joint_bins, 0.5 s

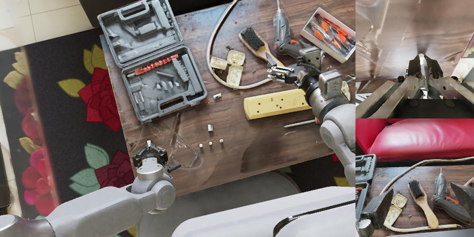R joints -90 69 25 115 19 -27 8, 419 -216 194, 80 11 -59, 14 -99 0, 88. L joints 37 -44 66 -102 95 3 54, 268 172 10, 43 -1 -90, 3 100 0, 8. Camera 150 118 1274, 14 -3 -99, -22 -98 0

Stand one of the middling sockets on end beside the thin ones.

128 128 128 128 128 128 128 255 123 140 121 109 110 122 129 0
